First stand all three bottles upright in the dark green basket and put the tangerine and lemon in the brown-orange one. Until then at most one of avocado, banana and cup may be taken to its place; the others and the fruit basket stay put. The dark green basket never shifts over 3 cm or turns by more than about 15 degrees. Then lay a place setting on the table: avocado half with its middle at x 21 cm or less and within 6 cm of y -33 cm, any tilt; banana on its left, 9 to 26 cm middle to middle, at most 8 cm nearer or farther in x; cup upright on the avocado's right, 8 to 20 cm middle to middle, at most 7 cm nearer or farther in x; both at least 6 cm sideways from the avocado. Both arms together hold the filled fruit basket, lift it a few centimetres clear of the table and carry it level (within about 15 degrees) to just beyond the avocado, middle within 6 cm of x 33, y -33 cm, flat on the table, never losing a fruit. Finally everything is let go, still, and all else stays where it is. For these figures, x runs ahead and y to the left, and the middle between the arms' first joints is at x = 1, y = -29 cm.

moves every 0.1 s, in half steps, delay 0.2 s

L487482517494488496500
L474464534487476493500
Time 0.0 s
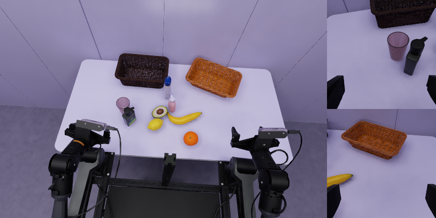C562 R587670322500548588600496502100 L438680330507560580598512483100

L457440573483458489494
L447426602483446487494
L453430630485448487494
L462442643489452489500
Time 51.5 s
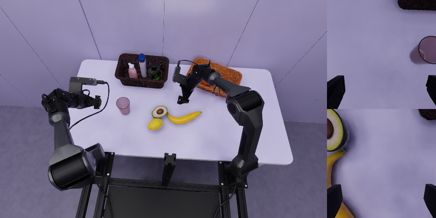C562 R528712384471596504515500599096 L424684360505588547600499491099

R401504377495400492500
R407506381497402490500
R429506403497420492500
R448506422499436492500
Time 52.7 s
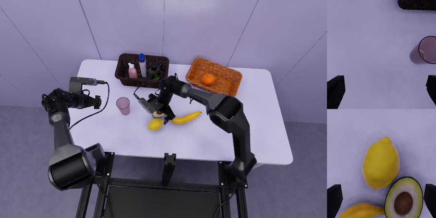C562 R502713355484597483432502573096 L424684360505588547600499491099

R502502494
R502502494
R500502496
hold
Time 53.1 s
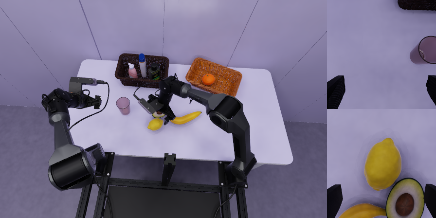C562 R502713354485597482431502572096 L424684360505588547600499491099

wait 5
R493518492498502500500
R485536485
R478562480498504500500
R472580480
R477572488502506502500
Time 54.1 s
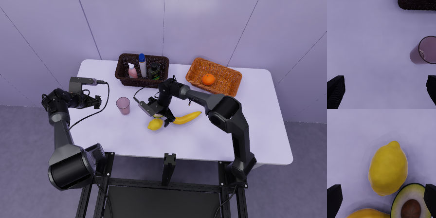C562 R502716352486597480430505572096 L424684360505588547600499491099

R481558493502506502500
R486532501502504504486
R490516503502504504486
R492506505502504502460
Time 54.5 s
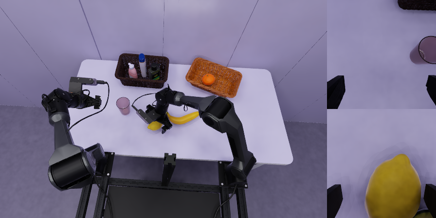C562 R499728348487597479431506572093 L424684360505588547600499491099

R494502504502502502460
R494500504502502502460
R494500506502502502460
R494500506502502502460
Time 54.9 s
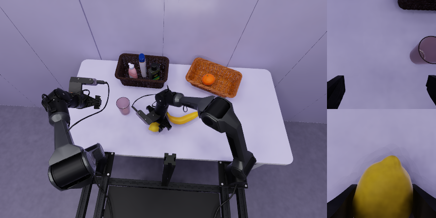C562 R499729348486597479432506573058 L424684360505588547600499491099

R494500504502502502460
R494500504
R496488504
R496476504
R496450504
R496424504
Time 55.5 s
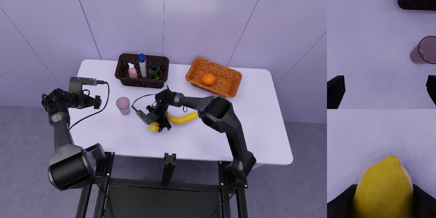C562 R498729348486597480432505573058 L424684360505588547600499491099

R498434504
R504458502
R506480502
R506486502
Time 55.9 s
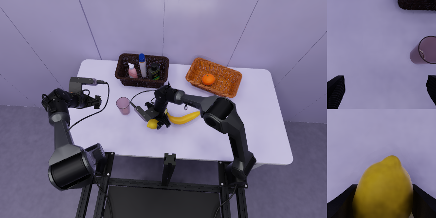C562 R497722349483597480433504574058 L424684360505588547600499491099

R506486502
R506488502
R504490504
R502492502
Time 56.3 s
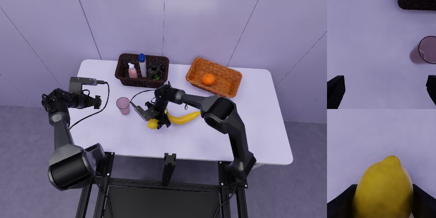C562 R497721349484597480433504574058 L424684360505588547600499491099

R500496502
hold
hold
hold
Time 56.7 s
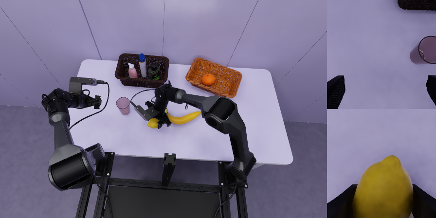C562 R497720349485597481432504573058 L424684360505588547600499491099

hold
R523494516498516500490
R547488535498528502490
R585480560496550504490
R610476582496566506490
R621472591497576508490
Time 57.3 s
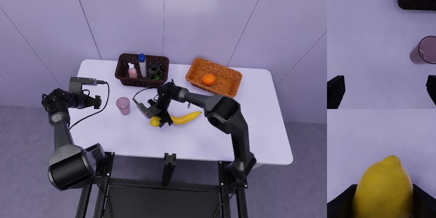C562 R502718352483597481438504578058 L424684360505588547600499491099

R623470593497578510490
R621470591499578512490
R621470591499578512490
R621472591499580512490
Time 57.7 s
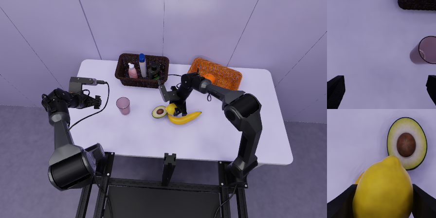C562 R523712366475596489474504596058 L424684360505588547600499491099

R623472591501580512490
R623472591503580512490
R623470593503578512490
R623470597505578512490
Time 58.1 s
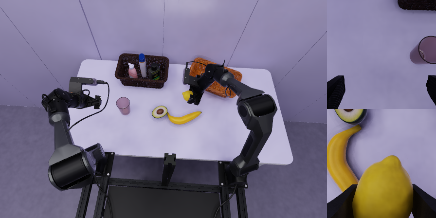C562 R544707381468595503518503598058 L424684360505588547600499491099

R626470601507578510490
R626492601507576510490
R628514601507576510490
R623550593506568506490
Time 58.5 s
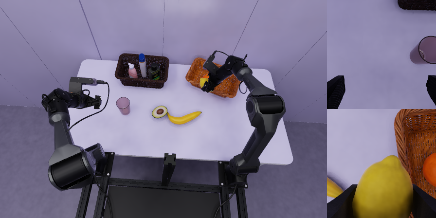C562 R564701396469593519558503581058 L424684360505588547600499491099

R617576588506560506490
R593598569506542502490
R574608555506528502490
R545588537504516502490
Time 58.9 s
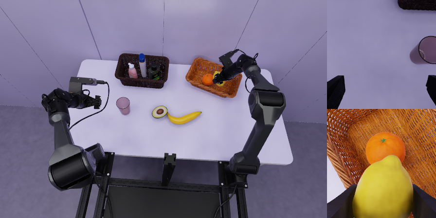C562 R583709410476592531584503555058 L424684360505588547600499491099

R526566526504508502490
R515544517
R511530515
R509518511
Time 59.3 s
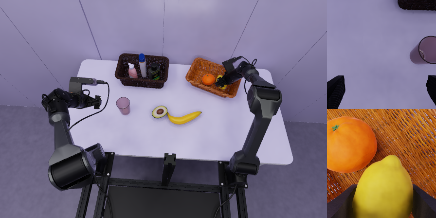C562 R590724414478592533588503548058 L424684360505588547600499491099

R509512509
R507508508
R507506508
R509506507
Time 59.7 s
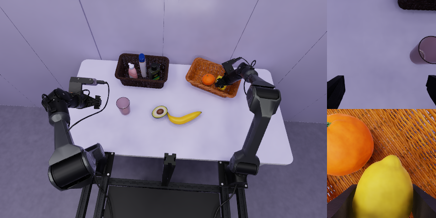C562 R590726415478591534588503548058 L424684360505588547600499491099

R507506508
R506504506
R504502504
hold
hold
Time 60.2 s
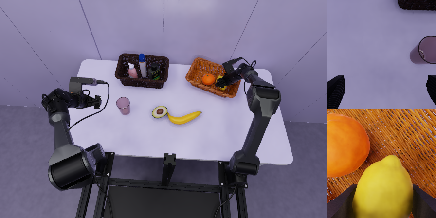C562 R591727416479591535588503547058 L424684360505588547600499491099

hold
hold
R500500500500500500534
R500500500500500500534
R500500500500500500526
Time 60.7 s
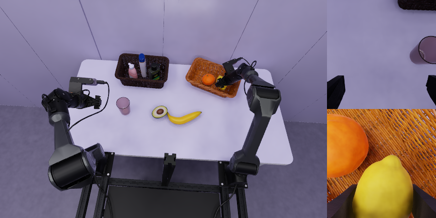C562 R591727416479591535588503547061 L424684360505588547600499491099

R500500500500500500507
hold
hold
hold
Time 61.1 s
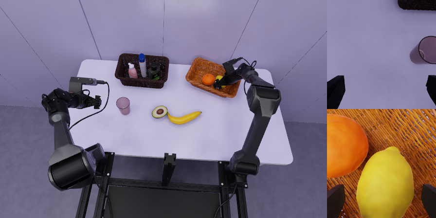C562 R591727416479591536588503547089 L424684360505588547600499491099

R503476488
R506452475500498500500
R494422444498484498500
R480406415494470498500
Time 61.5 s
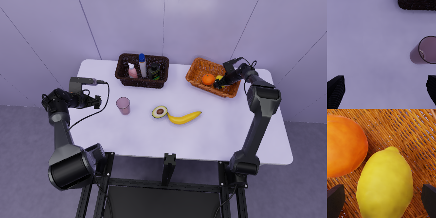C562 R592725416479591536588502547090 L424684360505588547600499491099

R448422390490446495500
R423446375487430493500
R398478373487418491500
R380500372487410491500
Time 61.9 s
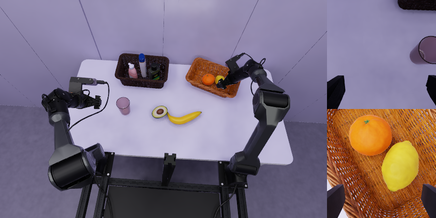C562 R589710405474591532579501561090 L424684360505588547600499491099

R375514377489408489496
R377522381489408487500
R379526383493408486500
R383528382493406484500
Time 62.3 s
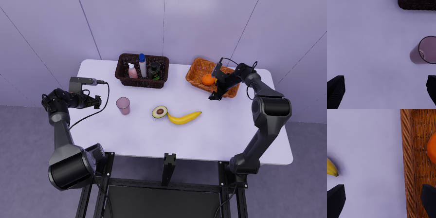C562 R570709387467594514542501591088 L424684360505588547600499491099

R391528386495410484500
R398526391497414484500
R423522409499430486500
R443516428499446490500
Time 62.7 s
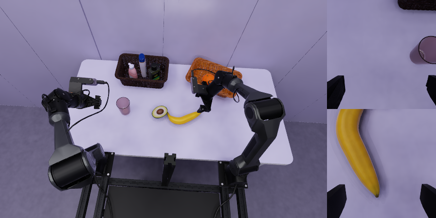C562 R550713371471596496492501600087 L424684360505588547600499491099

R473510454497468492500
R492508473498484494500
R505506482498492494500
R507506485496496494500
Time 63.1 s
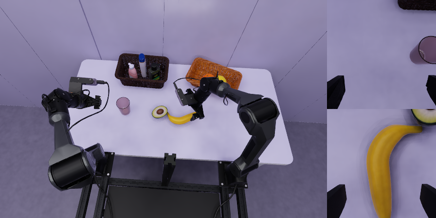C562 R539714362476597490465501594087 L424684360505588547600499491099

R509506485496496496500
R507506485496496496500
R507506485496496496500
R505504490
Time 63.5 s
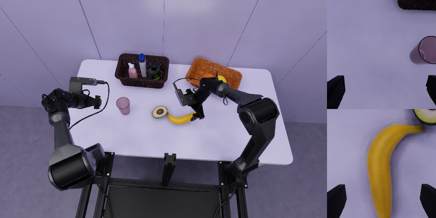C562 R540715362477597490464501593087 L424684360505588547600499491099

R501502492
R500500496
hold
hold
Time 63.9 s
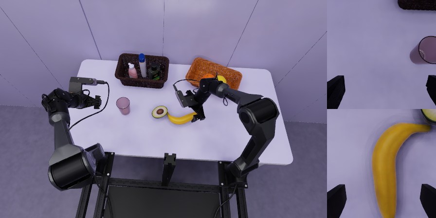C562 R540715360478597488463503593087 L424684360505588547600499491099

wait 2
R494518498500496500500
R486538497502492500500
R480566497502492502500
R476584500502494502500
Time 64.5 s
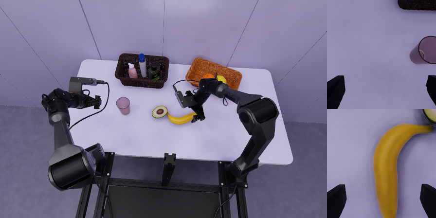C562 R540716359479597487461504592087 L424684360505588547600499491099

R478576502
R478560502
R484534503502502504468
R488518505502504504468
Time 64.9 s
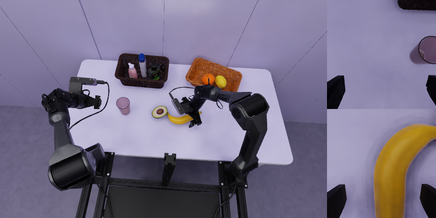C562 R538728358481597486457504590087 L424684360505588547600499491099

R492508505502504502460
R494506504502504502460
R494506502500504502460
R496506504500504502464
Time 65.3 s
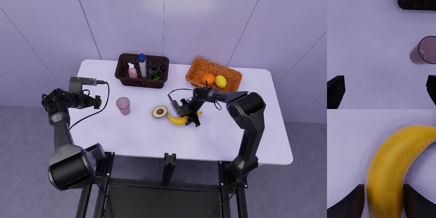C562 R537731358480597487456504590040 L424684360505588547600499491099

R496504502500504502465
R498504502500502500465
R504492502
R512480501
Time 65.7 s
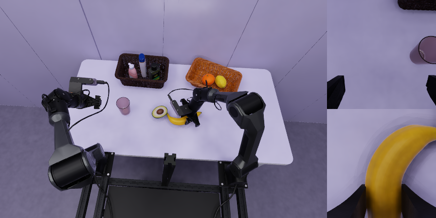C562 R536731358479597487457503590036 L424684360505588547600499491099

R514454501
R514428501
R512438501
R508460505
R506480506
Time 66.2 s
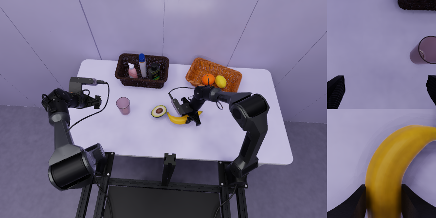C562 R537726357479597487457503590036 L424684360505588547600499491099

R507484508
R507484508
R505484508
R504488506
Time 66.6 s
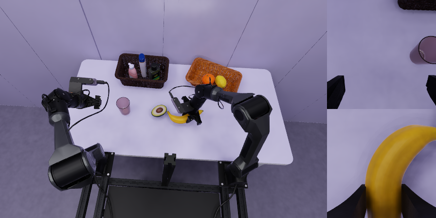C562 R537724357479597486457504590036 L424684360505588547600499491099

R502492504
R502496502
hold
hold
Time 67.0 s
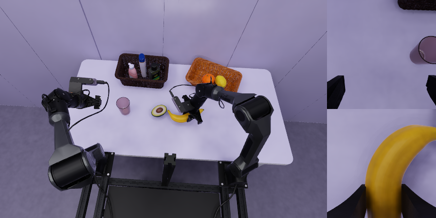C562 R538722358479597487457503590036 L424684360505588547600499491099

hold
R479484492
R458470481500496500490
R417468458500490500490
R383476438500482500490
R364492426500478500490
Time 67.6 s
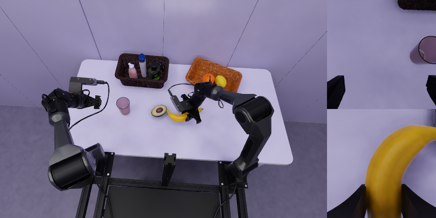C562 R534719357479597487457502590036 L424684360505588547600499491099

R360506422498478500490
R360522422496478498490
R362530422498476498490
R379548433498480498490
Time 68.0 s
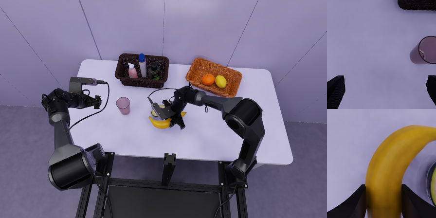C562 R512716346480597486446501584036 L424684360505588547600499491099

R395562440498484498490
R431564459498490498490
R456558475
R475542488
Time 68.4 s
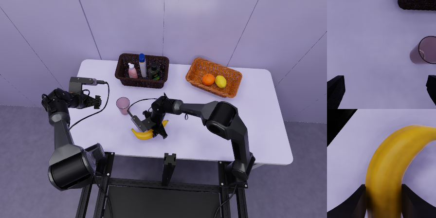C562 R492724336484597482437504577036 L424684360505588547600499491099

R482532495
R486520495
R488512495
R490508495
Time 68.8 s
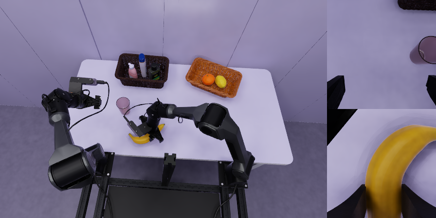C562 R490730334485597482436505576036 L424684360505588547600499491099

R490506495
R490506495
R490506495
R494506494
R496504496
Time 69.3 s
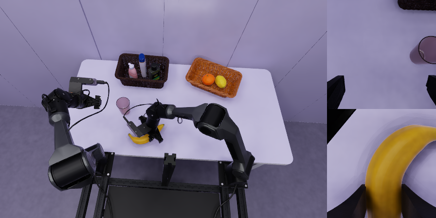C562 R489731334485597482435504576036 L424684360505588547600499491099

hold
hold
hold
hold
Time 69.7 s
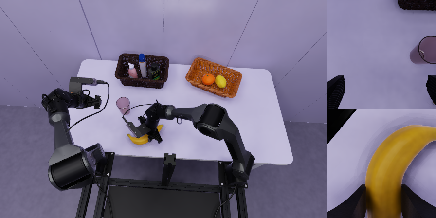C562 R488731334484597482435503576036 L424684360505588547600499491099

R502502500500500500527
R502502500500500500527
R502502500500500500522
hold
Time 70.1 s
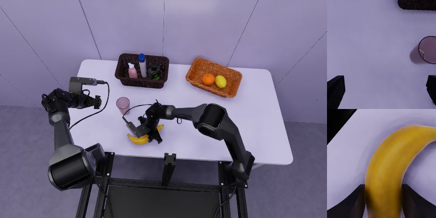C562 R488731333484597482435503576049 L424684360505588547600499491099

hold
hold
hold
R515478509500506500500 L521512507498510500500
R527456518500512500500 L541524513496522500500
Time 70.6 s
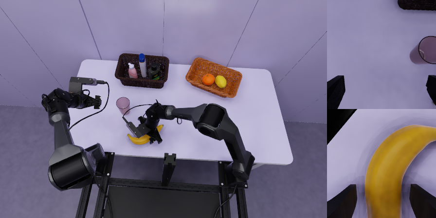C562 R488731333484597482436503576062 L424684360505588547600499491099

R567440541498536502500 L574546525492538501500
R599432565498558502500 L597560531492550503500
R626444579496576502500 L603566535490554505500
R632454582496584504500 L599564535492554507500
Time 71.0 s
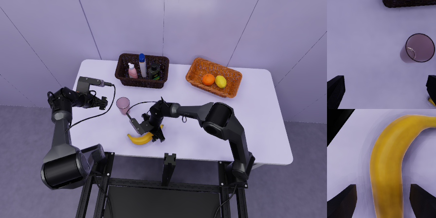C562 R494725336481597484444503583062 L433688362512589544597498476099

R635464584499588508500 L580552528494542504500
R635468584499590508500 L564540523496534504500
R635472584501590508500 L537522517500518502500
R635472584501590508500 L517510513502508500500
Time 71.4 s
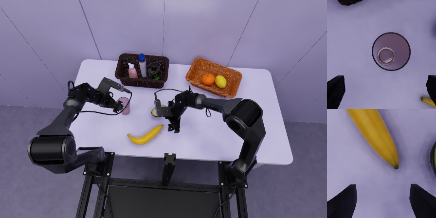C562 R517718348475596492488505599062 L449698366522592533586498449099

R637474584503590508500 L505502512
R639474584503592508500 L503500508
R639474586505592508500 L500502506
R641474584505590508500 L500502506
